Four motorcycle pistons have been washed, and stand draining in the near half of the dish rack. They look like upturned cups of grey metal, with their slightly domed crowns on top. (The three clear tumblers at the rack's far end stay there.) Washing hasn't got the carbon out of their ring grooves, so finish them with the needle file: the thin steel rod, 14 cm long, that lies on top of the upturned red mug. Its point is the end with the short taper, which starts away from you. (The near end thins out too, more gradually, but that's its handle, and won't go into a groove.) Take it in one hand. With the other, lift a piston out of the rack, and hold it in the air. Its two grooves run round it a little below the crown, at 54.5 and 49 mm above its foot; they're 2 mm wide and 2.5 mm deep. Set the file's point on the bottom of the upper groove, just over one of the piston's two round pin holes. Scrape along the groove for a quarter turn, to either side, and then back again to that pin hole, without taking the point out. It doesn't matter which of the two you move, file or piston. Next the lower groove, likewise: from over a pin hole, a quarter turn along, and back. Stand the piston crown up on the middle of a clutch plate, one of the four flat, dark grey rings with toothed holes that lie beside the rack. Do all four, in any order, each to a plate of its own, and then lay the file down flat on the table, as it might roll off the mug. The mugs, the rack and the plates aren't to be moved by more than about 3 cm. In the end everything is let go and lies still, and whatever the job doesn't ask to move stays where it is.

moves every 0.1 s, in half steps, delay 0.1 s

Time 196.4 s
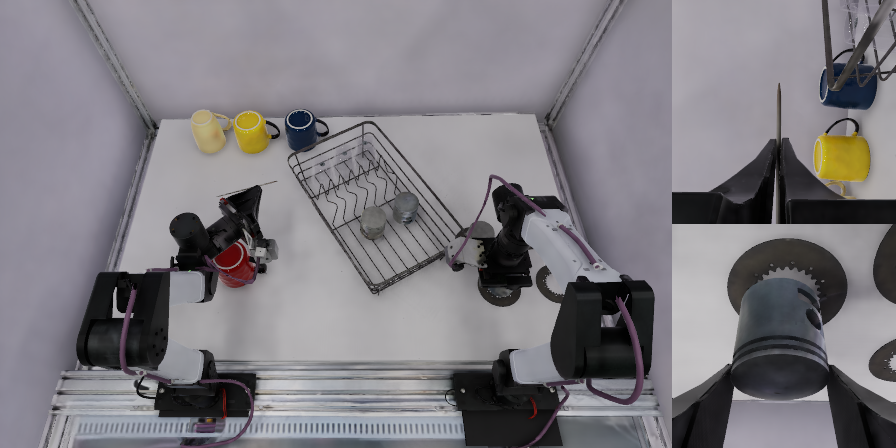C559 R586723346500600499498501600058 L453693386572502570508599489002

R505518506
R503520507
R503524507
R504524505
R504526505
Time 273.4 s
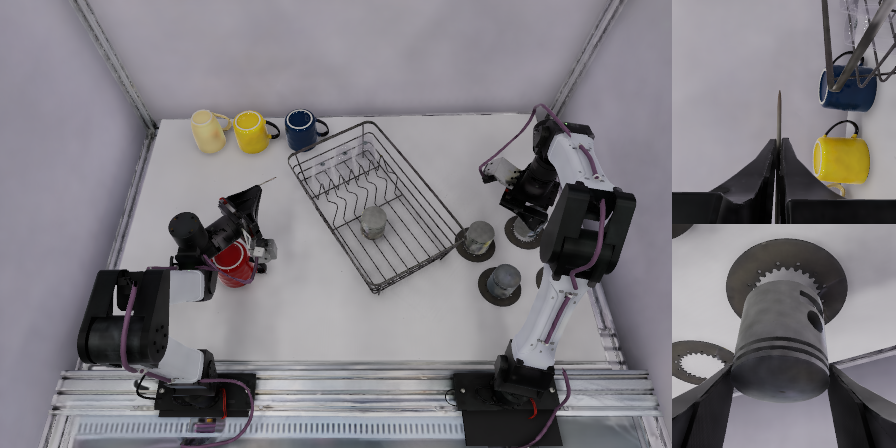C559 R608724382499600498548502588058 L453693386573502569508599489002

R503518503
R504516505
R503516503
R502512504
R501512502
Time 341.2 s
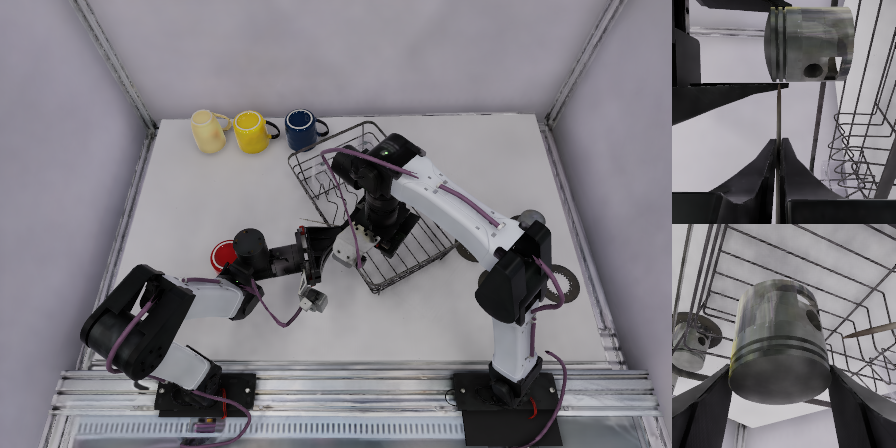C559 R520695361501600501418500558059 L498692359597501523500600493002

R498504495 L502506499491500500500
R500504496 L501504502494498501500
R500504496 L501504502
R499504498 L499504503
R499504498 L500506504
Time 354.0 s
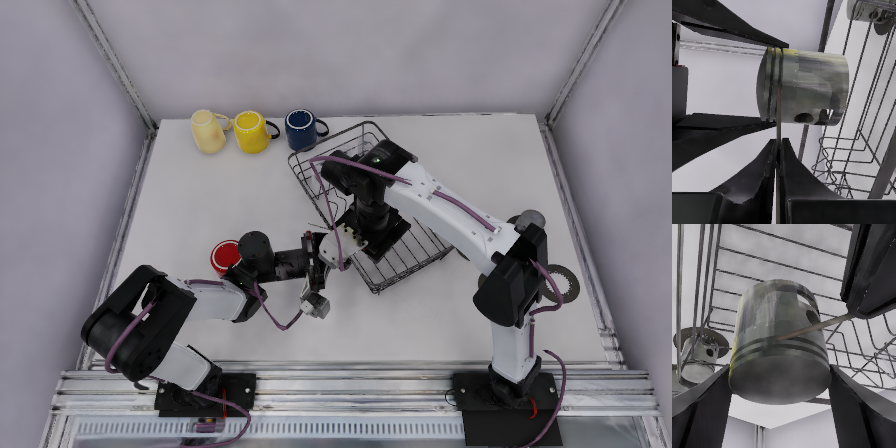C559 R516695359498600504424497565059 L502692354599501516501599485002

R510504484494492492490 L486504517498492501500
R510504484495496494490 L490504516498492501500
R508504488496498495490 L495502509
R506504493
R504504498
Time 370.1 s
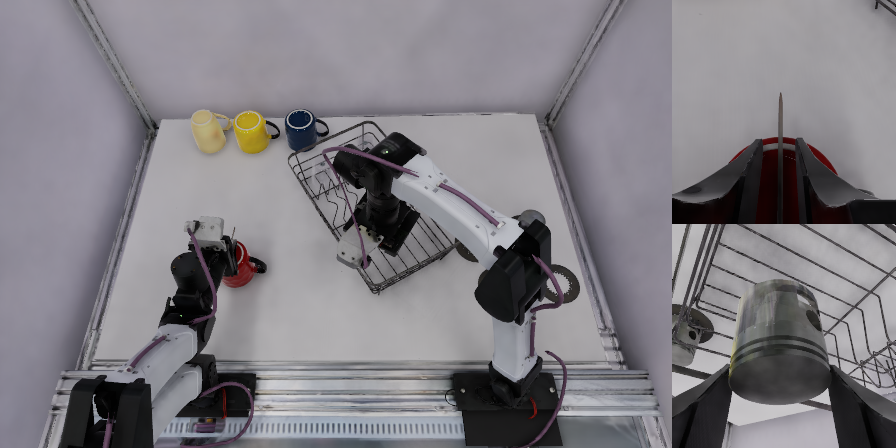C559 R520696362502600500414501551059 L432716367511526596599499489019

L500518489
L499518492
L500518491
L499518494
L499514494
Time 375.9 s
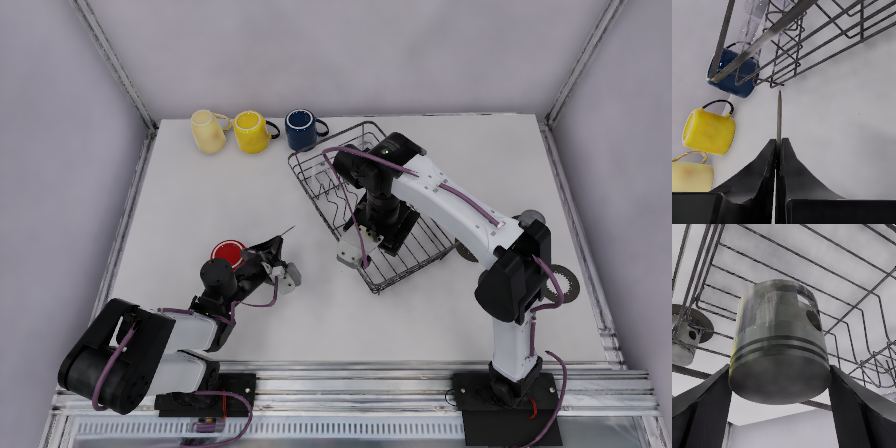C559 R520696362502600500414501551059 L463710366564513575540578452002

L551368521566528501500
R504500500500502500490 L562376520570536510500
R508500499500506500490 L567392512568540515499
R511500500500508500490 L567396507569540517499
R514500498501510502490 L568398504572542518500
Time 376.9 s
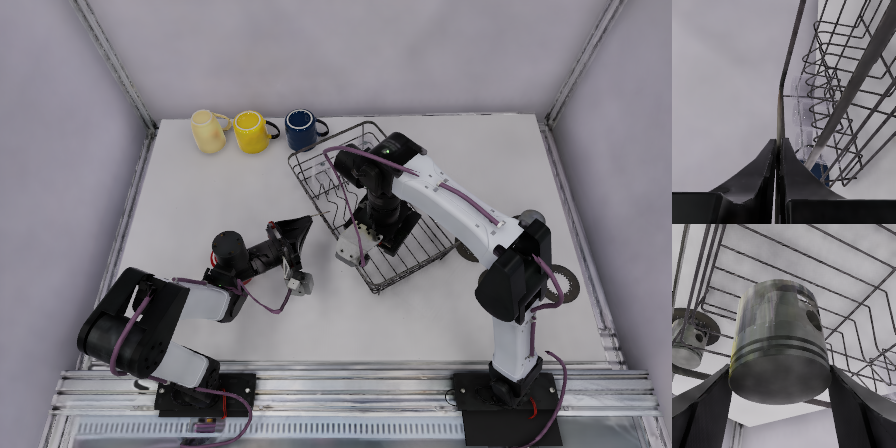C559 R521696363502600500417501556059 L482698370588505547504598481002

R524492494501512502490 L570448460537536503499
R520490495501510502490 L555450462529526496499
R515492493501508502490 L546446471525520493499
R507492492501506502490 L538444478524516489500
R505492491 L534444483522514490499
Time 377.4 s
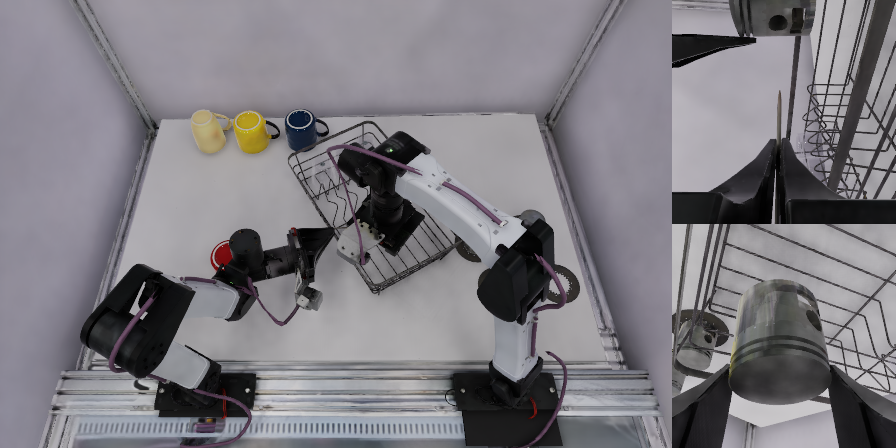C559 R523696363502600500420501560059 L493699362595508529495599489002

R503492492 L529442487523512487499
R501492493 L526440490523510487500
R501492493 L524438494522508486499
R501492493 L521438497522508486499
R495492494 L517436503522506486499
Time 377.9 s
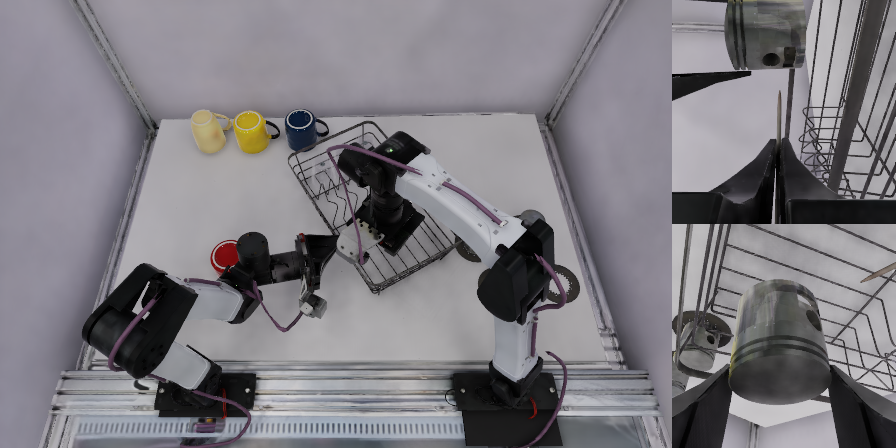C559 R523696363502600500421501561059 L497699358597509523493599489002

R490492493 L512436508522504486499
R488492492 L510434508524504485499
R489492494 L510436508522502486500
R494494496 L510436508522502486500
R497496497 L508440507522502486499
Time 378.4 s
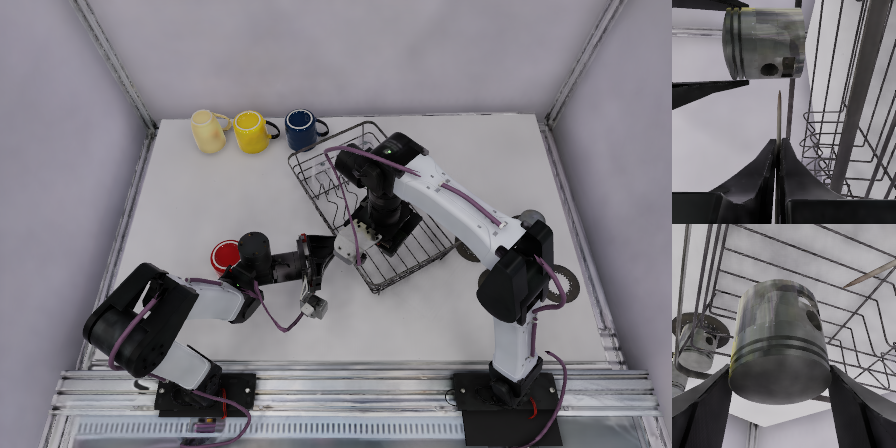C559 R522696362501600501421500561059 L498699357597509522493599489002

R499496498 L504448505518502487499
R498498496 L501462502516502491499
R500500496 L500474500510500493500
R500502496 L500482500506500495499
R500502496 L500490500
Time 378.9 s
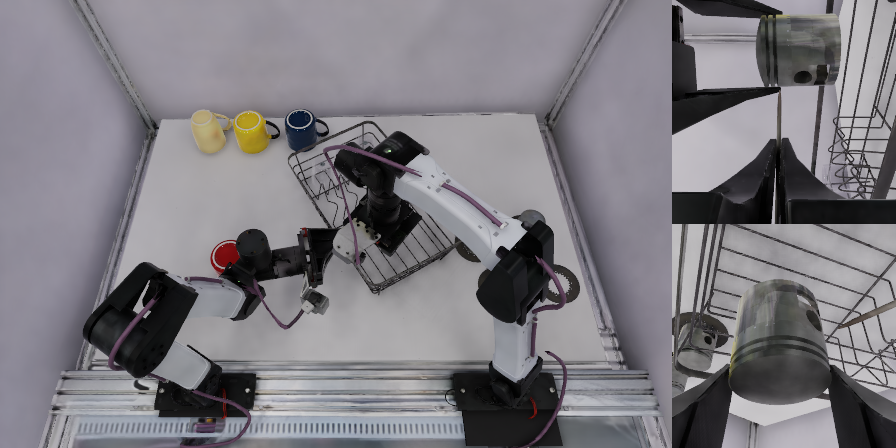C559 R521695362500600502421499562059 L499692358598502521498600497002

hold
hold
L500504500
L500504500
L498504501
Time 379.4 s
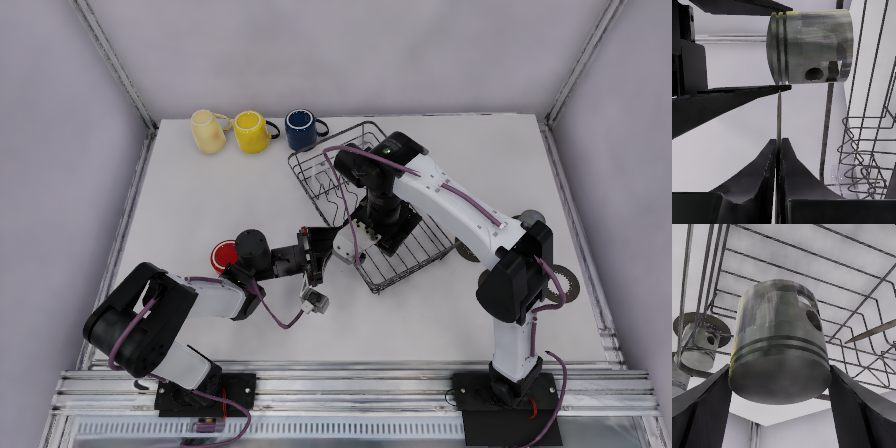C559 R521695362501600501421500562059 L499691358598500521500600499002

L498504501
L498504501
L500504500
L500504500
L498504501
L498504501
L498504501
L500504500
L500504500
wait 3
L498506501489498500499
R497500499500498500490 L498510501479500498499
R494500496 L501508497481500497499
R492500493 L504504494488502497499
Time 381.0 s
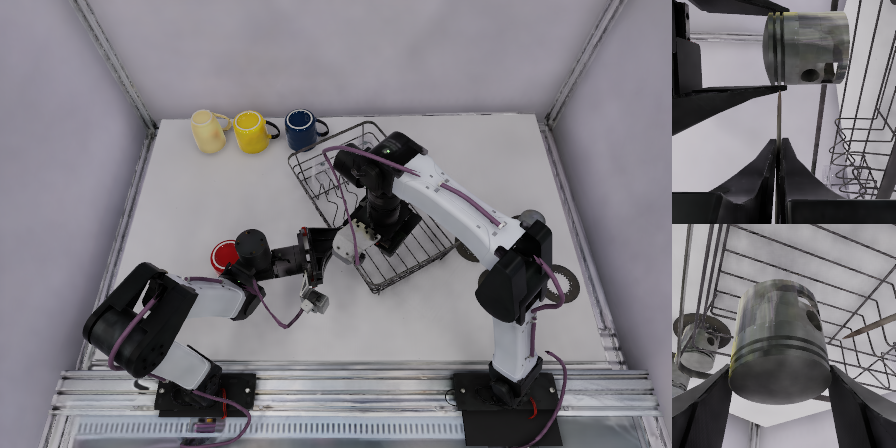C559 R521695362501600501421501562059 L499692358598501521500600494002

R491500491 L507500490493502499499
R491500489500502500490 L507500490497504499499
R493500490 L507498490
R493500490500506500490 L506498493
R495500494 L506498493
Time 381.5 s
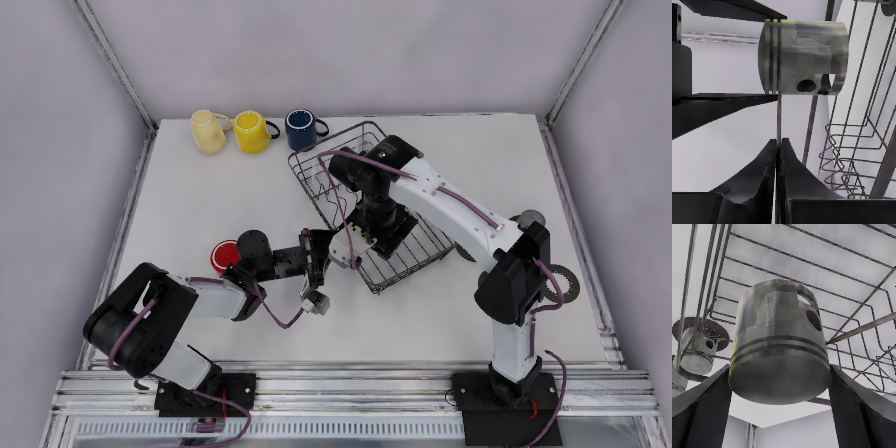C559 R519695360501600501421500561059 L500693357598502520500599490002

R498500495 L504498494
R497500497 L503498497499502498500
R495500498 L503498497497502499499
R495502498 L501500497493502499499
R495500498 L501500497490500498499
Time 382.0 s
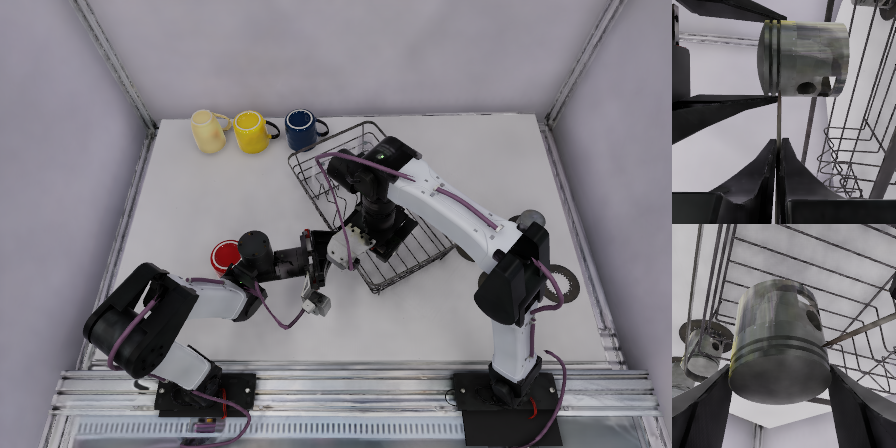C559 R519695359502600500422501563059 L501693356598502519501599489002

R493502499 L501502497488500497499
R494500501 L501502497488502497499
R494502501 L502502495488502497499
R496502500 L502502495490502498499
R496502500 L502500495493502499500
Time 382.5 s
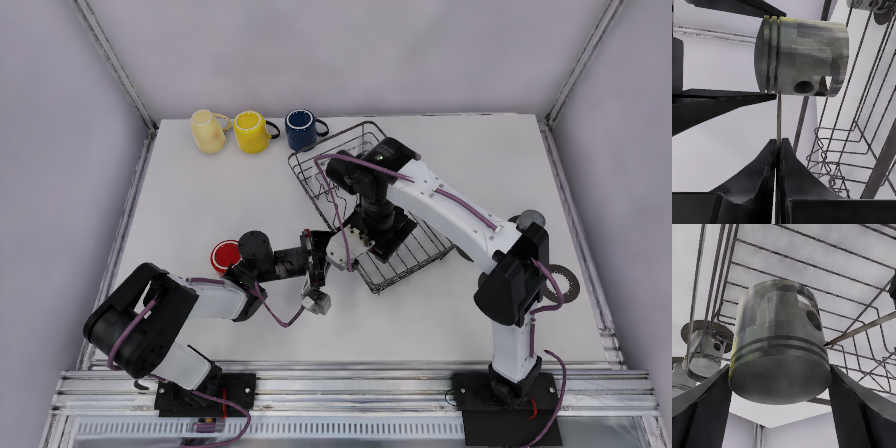C559 R519695358502600500422502563059 L501693357598502520502598482002

R496502500 L502500495
L502496495504502500499
L502494495514502502499
L502494495514502502499
L502494495512502501499
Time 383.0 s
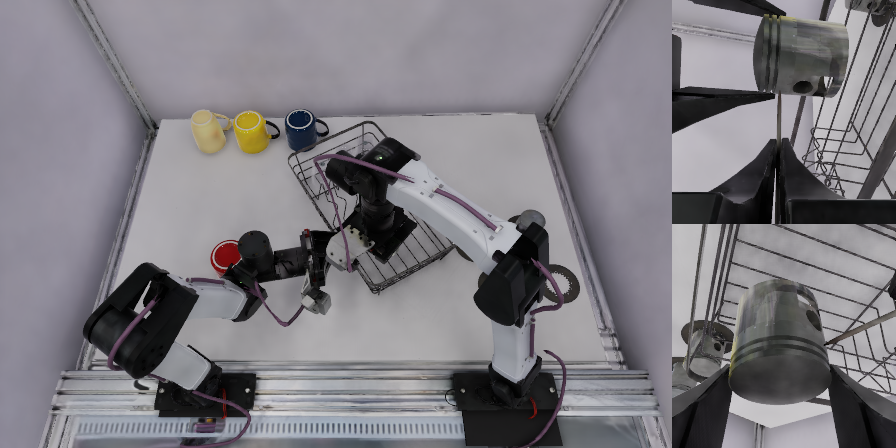C559 R519695358502600500422502563059 L501694357598502520502598481002

L502494495509502500499
L502494495509502500499
L502494495509502500499
L502494495509502500500
L502494495506504499499
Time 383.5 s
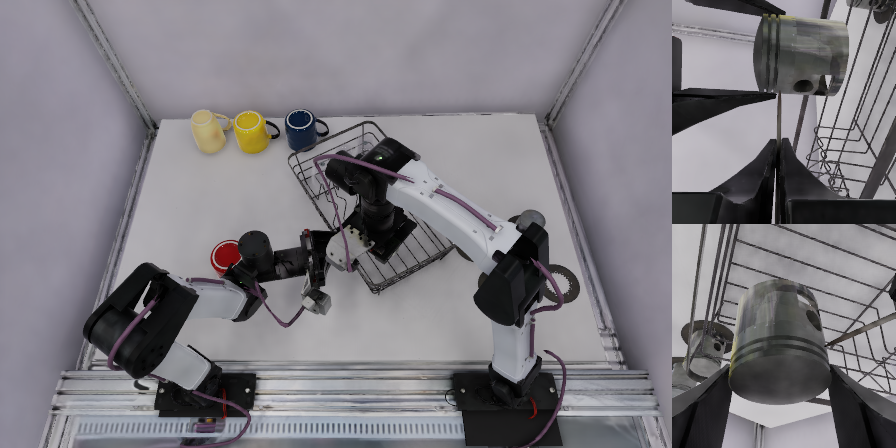C559 R519695358502600500422502563059 L501694357598502520502599483002

L504496494
L504496494
L502496495
L502496495
L502496495
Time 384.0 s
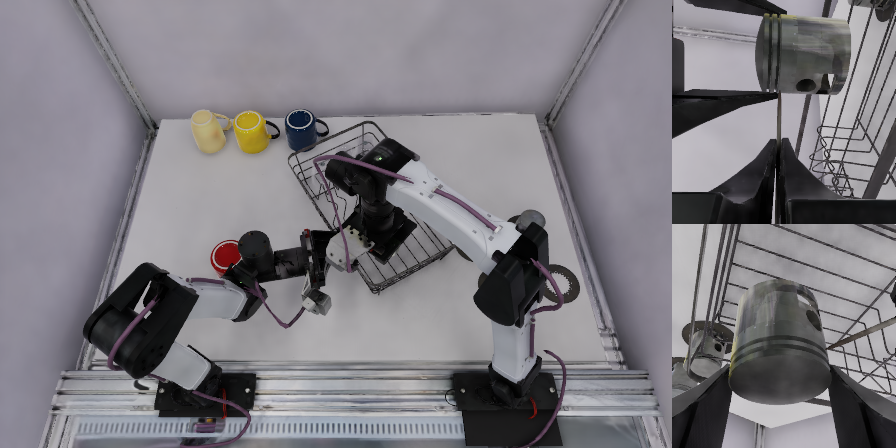C559 R519695358502600500422502563059 L501693357598502520501599485002

L502496495
L502496495
L502496495
L502496495
L502498495
L502498495
L502498495
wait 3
R503498503500504500490 L499502503496498500500
R506498504500508500490 L499504503494498501500
R508498499500522500490 L502504499494500501500
R511498495500536500490 L503504497494500501500
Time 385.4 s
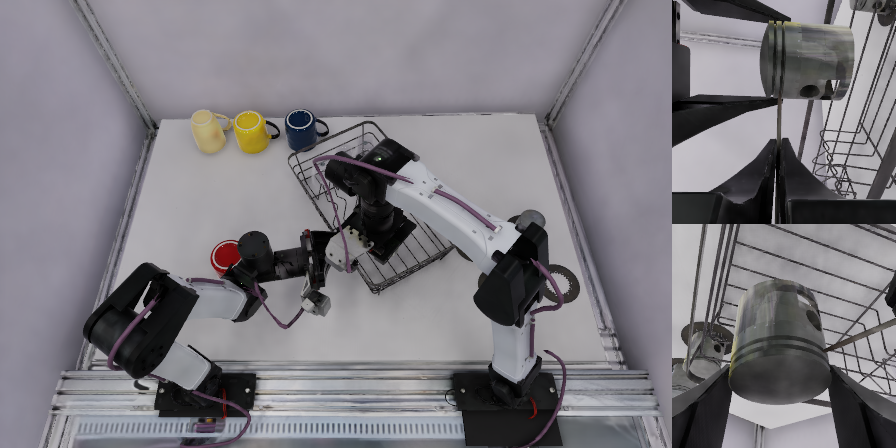C559 R519695358502600500423502564059 L501693356598501519502599486002

R514498492500550500490 L506504493494502501499
R516498491500558500490 L509504491494502501499
R517498488500564500490 L510504489494502501499
R516498486500566500490 L510504489494502501499
R515498489500568500490 L509504491496502500500
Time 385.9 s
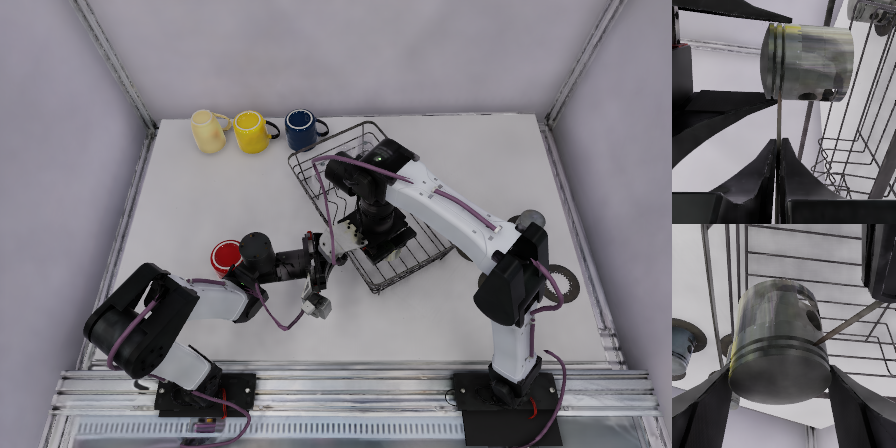C559 R521695356502600499442502582059 L502693354599501516502599485002

R513498490501568502490 L509504491
R513498490503568501490 L509504491496502500500
R511498491503568501490 L509504491
R510498493503568501490 L510504493496502502500
R510498493503570501490 L510504493
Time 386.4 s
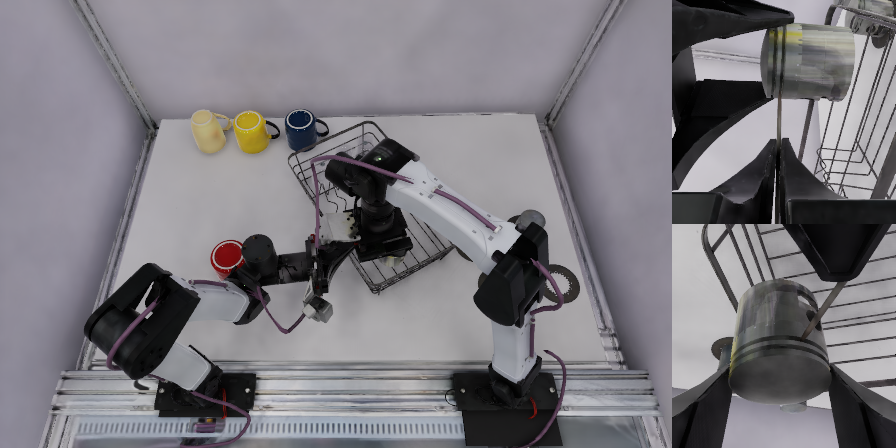C559 R522695353502600499475502597059 L504693352599501513501599485002

R509498496503570501490 L510504493
R510498498503570501490 L509504491496502502500
R509498500503570503490 L508504494
R508498503503570503490 L508506494
R506498504503570503490 L506506495
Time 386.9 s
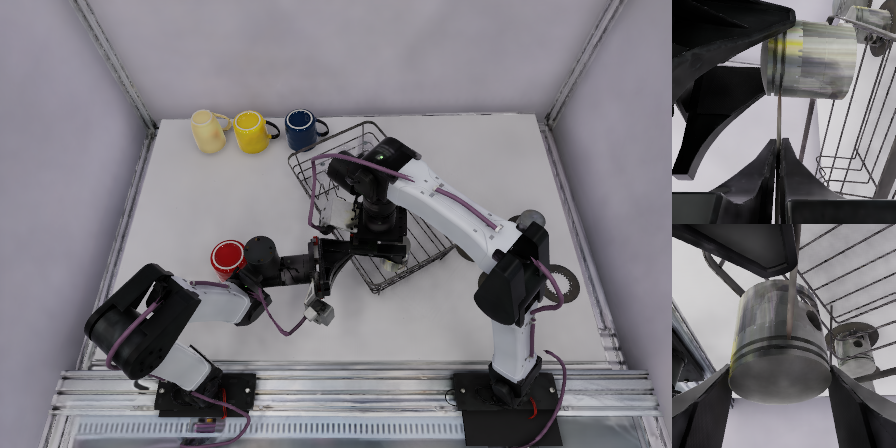C559 R524695350503600498511502599059 L505692350599500511501599485001

R506498504503570503490 L506506495496500502500
R504498505505570502490 L505506498
R504498505504572500490 L505506498
R502498505504570500490 L504506498
R503498507503570501490 L504506498495500502500
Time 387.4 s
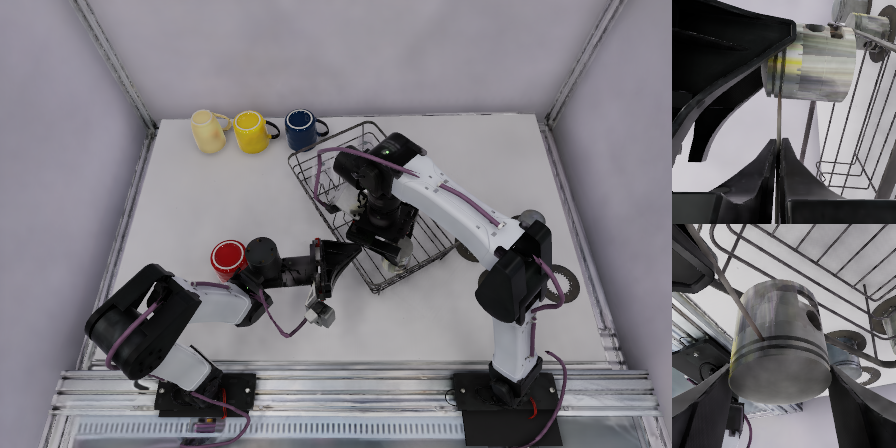C559 R525695348502600498547501589059 L506692349600500510501599485002

R505498511504562500490 L504506498
R504498514505554502490 L504506500
R504498514504538500490 L503506501
R504498514504522500490 L502506504495498502500
R503498512504514500490 L502508504495498502500
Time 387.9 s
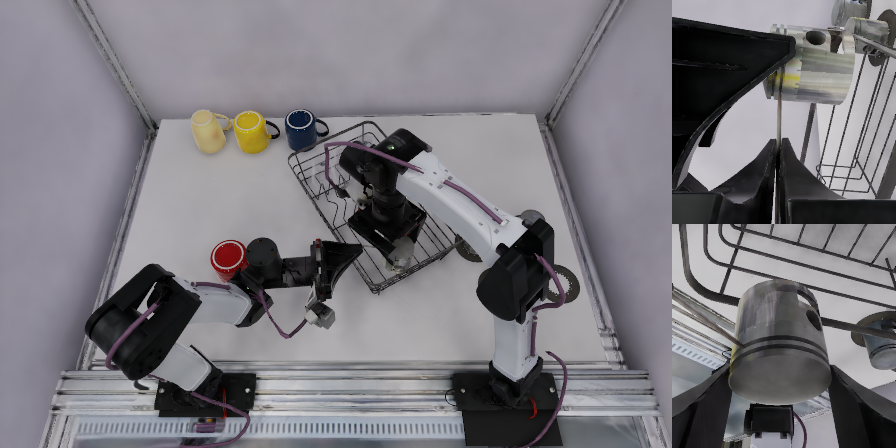C559 R525695348502600498569500572059 L507692348600500509501599485002

R504498514504510500490 L502506504495498502500
R504498514504510500490 L502506504495498502500
R504498514504510500490 L502506504
R504498514504510500490 L502506504
R504498514504510500490 L502506504
R503498512504508500490 L502506504
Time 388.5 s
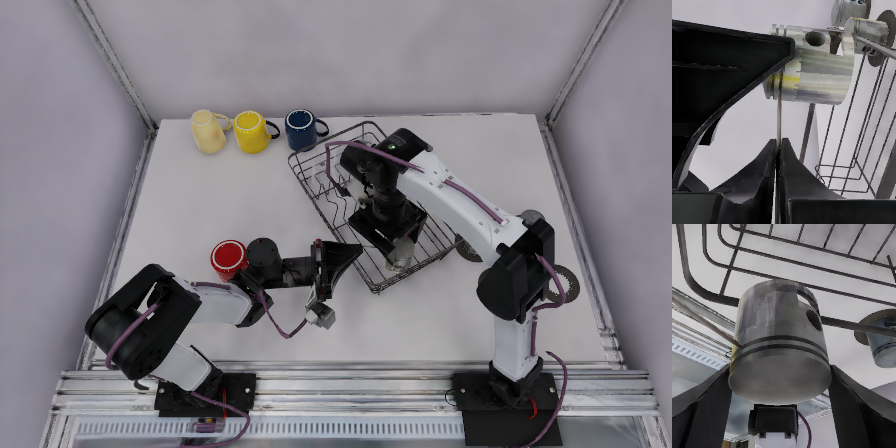C559 R526695349502600498571500571059 L507692348600500509501599484002

R501498506 L499506507
L497504508
L497504508
R502498495 L497504508
R502498495 L496504506
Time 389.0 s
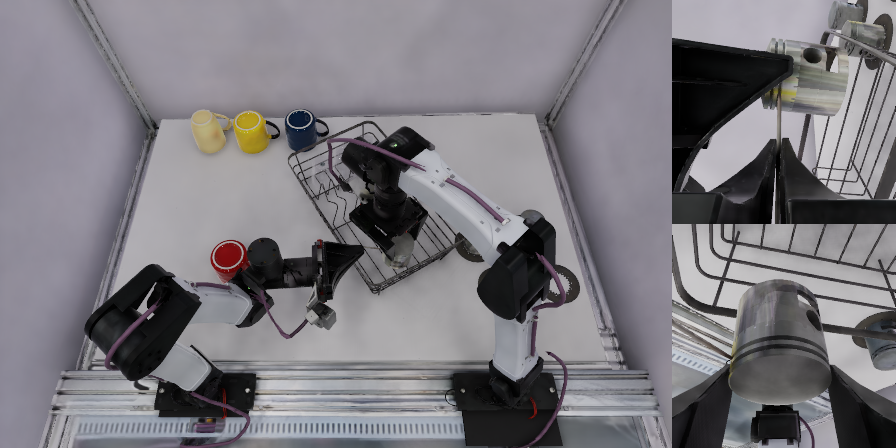C559 R526696351502600501573498568059 L507693348600501508501599483002

R502498495 L496504506
R501498493 L498504505
R502498495 L499504503
R502498495 L499504503
R502498495 L499504503
R502498495 L499504503
R502498495 L499504503
R502498495
R502498495 L499504503
R500498496
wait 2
R502498499498490501490 L499502503505498502500
R502498499498482501490 L499500503510498502500
R502498499498470501490 L497500503510498502500
R502498499498460501490 L497502503507498501500
R501498502499450498490 L496502506
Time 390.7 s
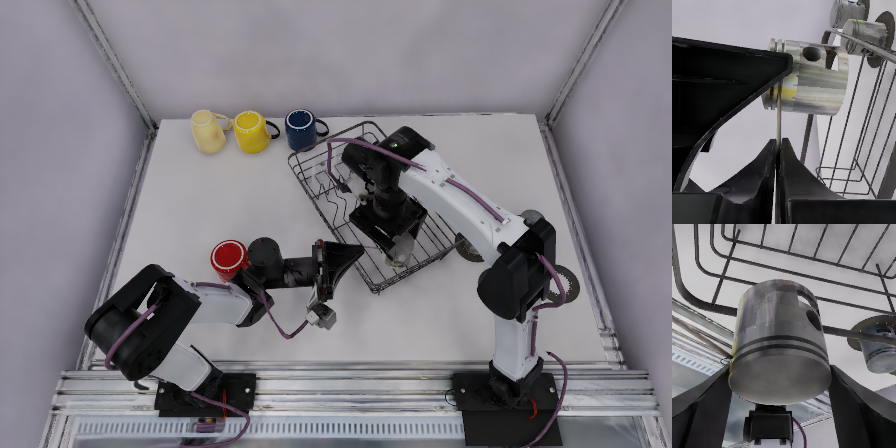C559 R526695351501600501569499573059 L507692348600501508500599486002

R501498502499442498490 L494502507
R500498504501436497490 L493502510503496501500
R500500504500432496490 L492504510
R498500505500432496490 L491504513
R498500505500432496490 L490504516500494500500
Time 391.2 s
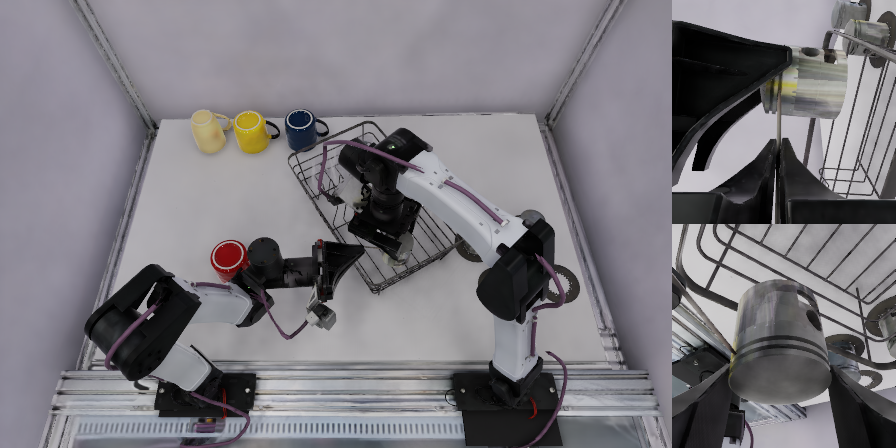C559 R525695352499600500544500590059 L507692348600501508500599487001

R496500506502432495490 L488504517500492500500
R496502506502432495490 L486504517498492501500
R496502506502432495490 L485506520498492501500
R495502509502432495490 L484506523498490501500
R495502509502432495490 L484506523498490501500
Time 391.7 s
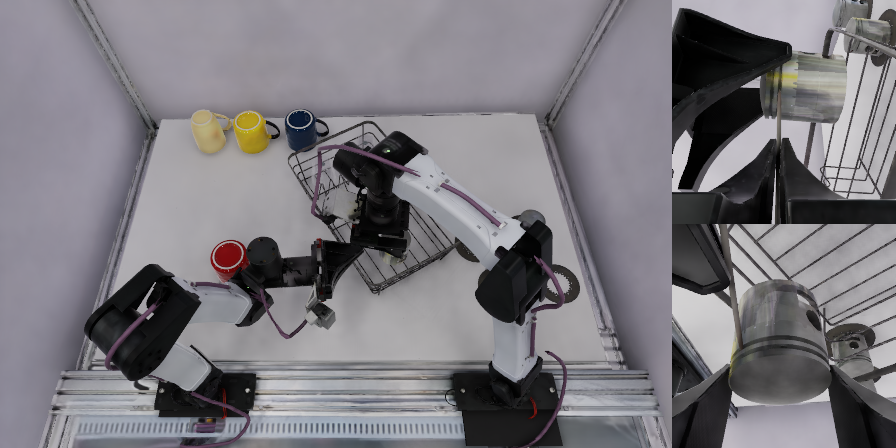C559 R524695353499600500509500600059 L507692348600501508501599487001

R495502509502432495490 L483504525498490501500
R495502509501432493490 L481504526498488501500
R495502509501430493490 L480504529498488501500
R495502509501430493490 L481504526498488501499
R494502511501430493490 L479504527498488501500
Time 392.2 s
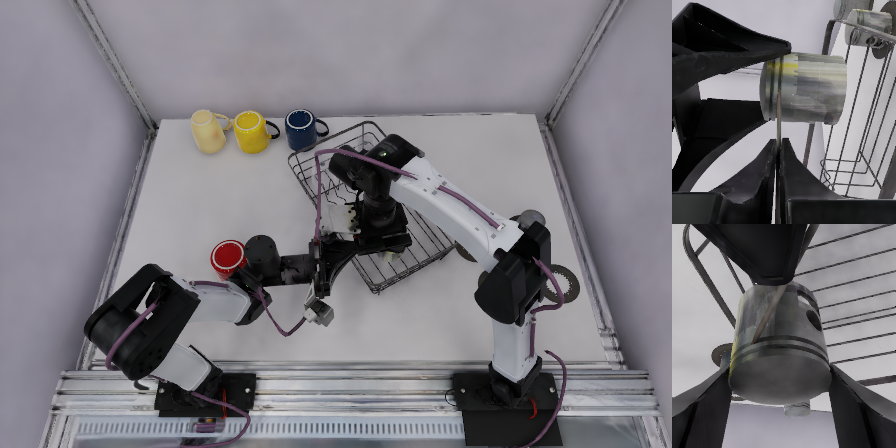C559 R522695356499600501473499596059 L505692350600501510501599487002

R494502511501430493490 L479504527500488500500
R494502511501430493490 L478504530500486500500
R494502511501430493490 L478504530500486500500
R494502511501432493490 L479504527500488500500
R495502509501438493490 L479504527500488500500
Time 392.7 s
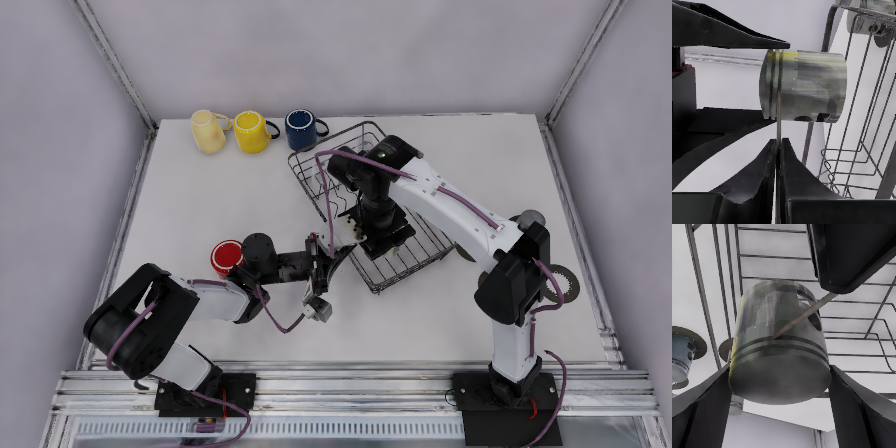C559 R520695358498600500440499580059 L504692352599501513501599487001

R497502508501444493490 L479504527500488500500
R500502504501462493490 L482502523500488500500
R503502501501476493490 L483502521500490500500
R506502499501486493490 L486502517500490500500
R506502499501490493490 L486502517500490500500
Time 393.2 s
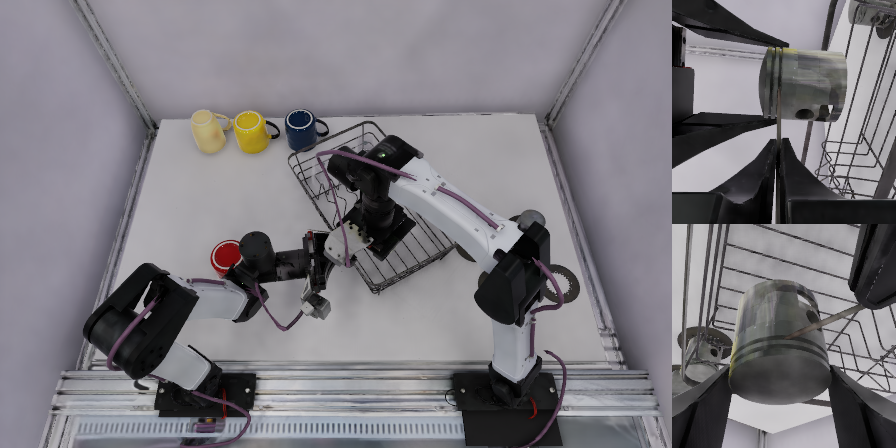C559 R518695360498600500424498565059 L502692354599501515501599487001

R508502499501492493490 L488502517500490500500
R508502499501494493490 L488502517500490500500
R507502497501494493490 L488502517500492500500
R507502497499496494490 L491502513500492500500
R507502497499498494490 L494502507
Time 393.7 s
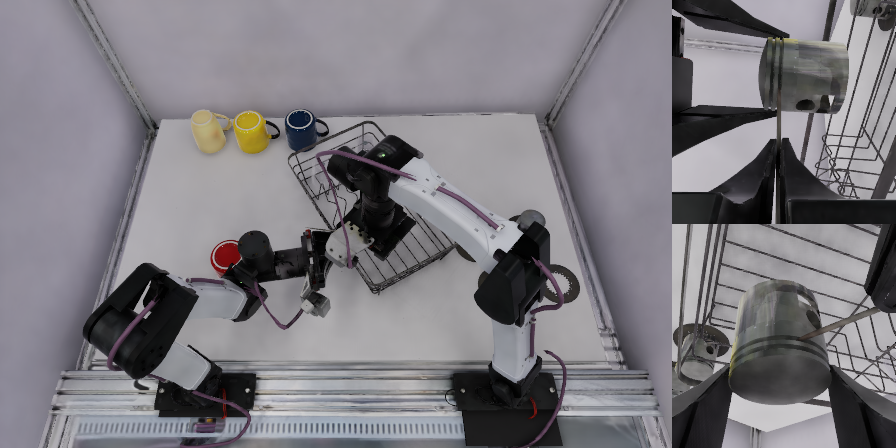C559 R518695360499600500422499563059 L501692356598501518501599487001

R507502501 L500502496
R507502506 L504500489
R505502506 L505500487500506500500
R505502506 L505500487500506500500
R502502505 L506500489502506499500
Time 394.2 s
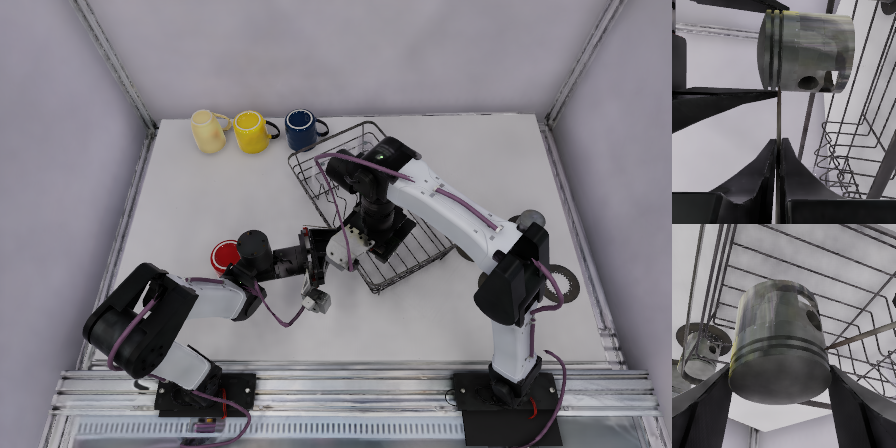C559 R518695358500600499421501561059 L500693358598502522501599486001

R502502504 L505498491
L505496491
L504492494
L502490495
L501490497
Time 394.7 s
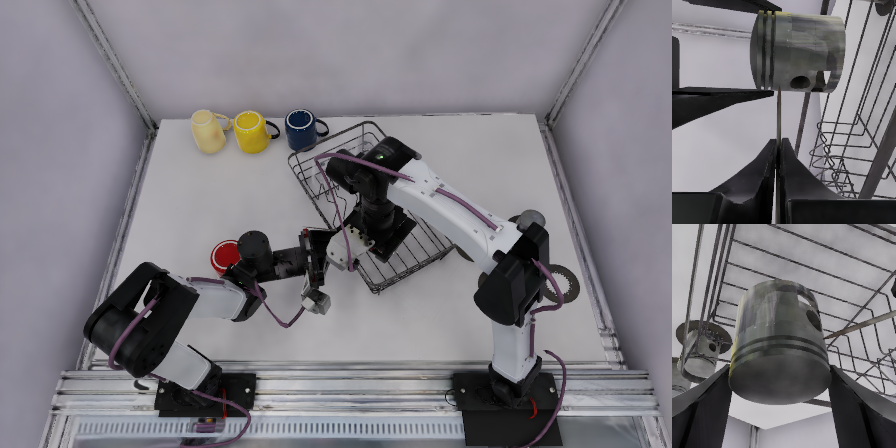C559 R519695359501600500421501561059 L500694357598502521501599485002

L501490497
L502492499
L500494500
L500496500
hold
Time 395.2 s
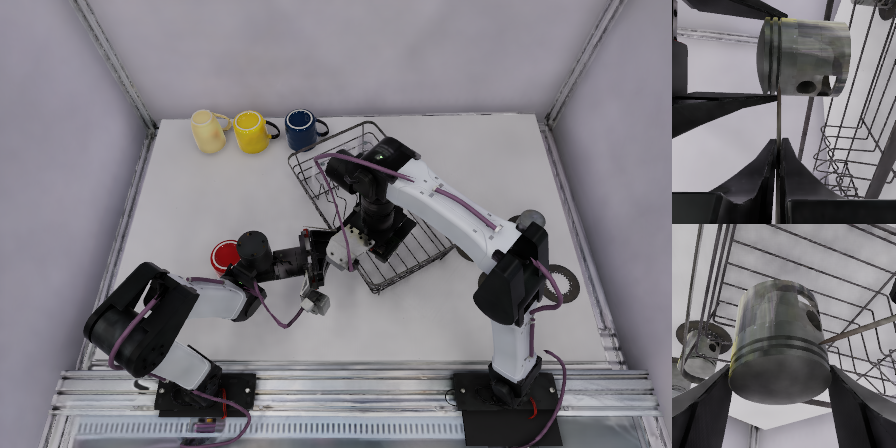C559 R519695359501600500421501561059 L500693357598501520502599487002

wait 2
R502500510501488502490 L496500506
R506500517501478502490 L492500510500496500500
R511500524501476502490 L489500514500494500499
R516500526501480502490 L487500515
R514500522501486502490 L486500517500494500500
